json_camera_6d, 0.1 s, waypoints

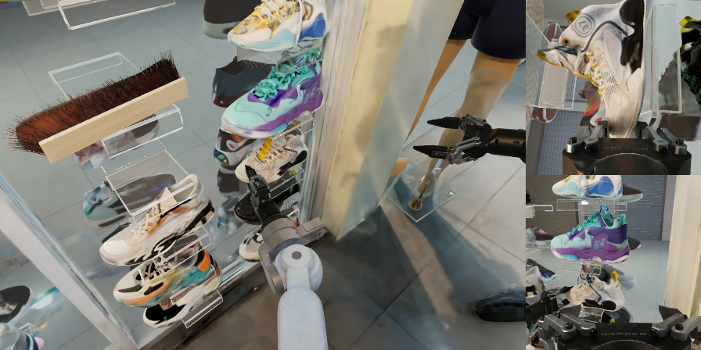R 324 -85 664, -80 -18 58, 56 -58 59, 103. L -38 -7 816, -36 -66 66, 5 70 72, 35. Camera 1159, 0 -71 -71
{"right": {"position": [0.324, -0.085, 0.664], "rotation": [-0.228, -0.797, -0.560, 0.560, -0.578, 0.594], "gripper": 0.103}, "left": {"position": [-0.038, -0.007, 0.816], "rotation": [0.930, -0.293, 0.221, 0.049, 0.696, 0.716], "gripper": 0.035}}

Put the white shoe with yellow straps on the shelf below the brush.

{"right": {"position": [0.324, -0.085, 0.664], "rotation": [-0.228, -0.797, -0.560, 0.560, -0.578, 0.594], "gripper": 0.103}, "left": {"position": [-0.037, -0.014, 0.810], "rotation": [0.931, -0.293, 0.219, 0.047, 0.691, 0.722], "gripper": 0.000}}
